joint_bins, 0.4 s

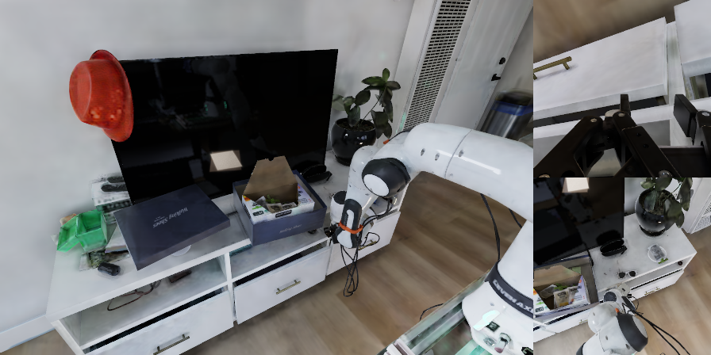R joints 11 88 -21 -85 -7 183 41, 598 -129 317, 20 -29 -94, 39 90 -19, 45. Camera -40 615 1229, 74 -40 -53, -47 -88 1

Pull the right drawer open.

123 145 128 154 129 120 128 132
